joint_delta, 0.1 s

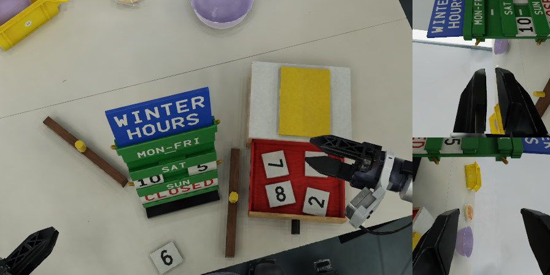R joints -38 -110 61 9 -22 -68 -48, 245 -203 217, 55 83 -13, 21 1 98, 57. L joints 28 73 39 -3 -15 -65 -31, 215 200 242, 55 -82 -13, -19 2 -98, 9. Camera 77 9 939, 30 -8 -95, -24 -97 0

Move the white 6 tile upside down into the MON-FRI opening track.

R500500500500500500500501 L401497427510602453512501
